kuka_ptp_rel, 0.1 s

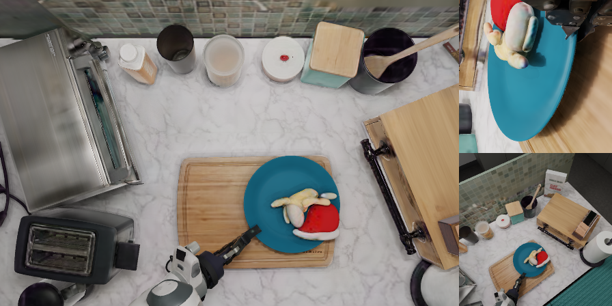R joints 3 8 28 -164 -85 119 75, 347 -24 49, 46 -69 -57, -36 44 -82, 4. Camera 503 34 1070, 5 1 -100, 0 -100 -1

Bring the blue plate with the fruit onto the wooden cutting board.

PTP_REL {A1 -0.01, A2 0.16, A3 -0.02, A4 0.07, A5 -0.09, A6 -0.11, A7 0.16}
GRIP(23.8)
